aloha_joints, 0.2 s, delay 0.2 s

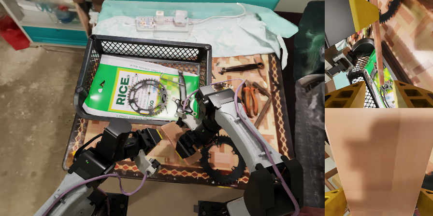R joints 21 96 73 -83 -28 -21, 190 -71 123, -41 35 -84, 50 -69 -53, 75. L joints -28 49 34 -26 25 104, 203 41 163, 40 -70 -59, -39 46 -80, 31. Camera 27 19 868, 38 1 -92, 8 -100 2
[-0.497, 0.853, 0.601, -0.456, 0.438, 1.809, 0.33, 0.373, 1.683, 1.275, -1.453, -0.494, -0.364, 0.79]

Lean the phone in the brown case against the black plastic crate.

[-0.497, 0.853, 0.600, -0.445, 0.438, 1.809, 0.32, 0.386, 1.685, 1.288, -1.389, -0.572, -0.375, 0.64]
